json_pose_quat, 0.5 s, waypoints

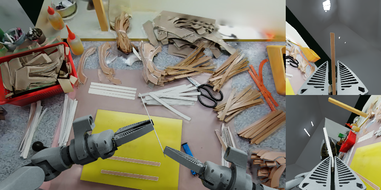R 461 -52 180, 39 91 11, 42 -7 -90, 7. L 521 10 228, 32 -92 22, -63 -3 78, 25. Camera 316 -8 834, 45 6 -89, 5 -100 -4
{"right": {"position": [0.461, -0.052, 0.180], "rotation": [0.680, -0.668, -0.007, -0.303], "gripper": 0.007}, "left": {"position": [0.521, 0.010, 0.228], "rotation": [0.690, 0.616, -0.100, 0.368], "gripper": 0.025}}

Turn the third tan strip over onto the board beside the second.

{"right": {"rotation": [0.680, -0.668, -0.008, -0.303], "gripper": 0.004}, "left": {"position": [0.519, 0.008, 0.228], "rotation": [0.692, 0.615, -0.103, 0.365], "gripper": 0.014}}
